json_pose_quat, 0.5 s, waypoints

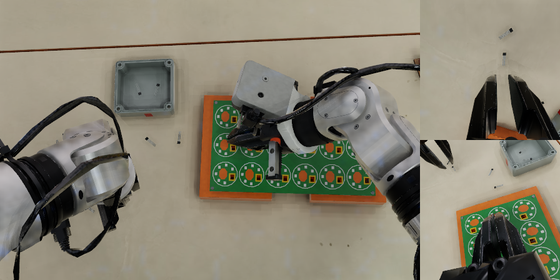R 335 13 58, 2 77 -64, 100 -4 -1, 1. L 270 161 35, -6 13 -99, 94 34 -1, 14. Camera 163 -12 690, 26 9 -96, 1 -100 -8
{"right": {"position": [0.335, 0.013, 0.058], "rotation": [0.297, -0.654, -0.627, -0.301], "gripper": 0.001}, "left": {"position": [0.270, 0.161, 0.035], "rotation": [0.063, -0.572, -0.817, -0.037], "gripper": 0.014}}

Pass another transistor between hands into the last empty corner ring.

{"right": {"position": [0.333, 0.013, 0.055], "rotation": [0.299, -0.654, -0.627, -0.299], "gripper": 0.000}, "left": {"position": [0.271, 0.170, 0.024], "rotation": [0.074, -0.571, -0.816, -0.043]}}
